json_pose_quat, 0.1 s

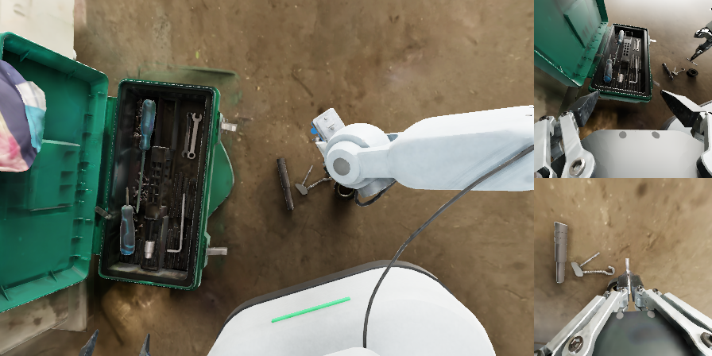R 287 -167 55, 0 0 -100, 23 -97 0, 5. L 127 332 294, 72 -26 -64, -34 -94 0, 101. Camera 284 -100 849, 4 14 -99, -34 -93 -15
{"right": {"position": [0.287, -0.167, 0.055], "rotation": [0.001, 0.993, 0.117, 0.000], "gripper": 0.005}, "left": {"position": [0.127, 0.332, 0.294], "rotation": [0.073, 0.893, -0.154, 0.415], "gripper": 0.101}}

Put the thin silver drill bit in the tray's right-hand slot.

{"right": {"position": [0.309, -0.131, 0.091], "rotation": [-0.016, 0.997, 0.073, 0.008], "gripper": 0.000}}
